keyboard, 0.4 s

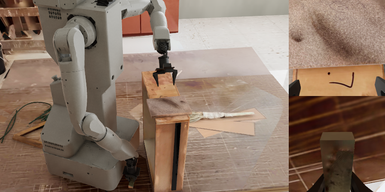R -79 1595 1373, 0 100 0, 99 0 -16, 29. L 123 964 1532, 8 78 -62, -99 0 -13, 89. Camera 1663, 0 56 83, 100 0 0

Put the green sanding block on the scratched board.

R> a2 f27 w1 x14 L> r1 s2
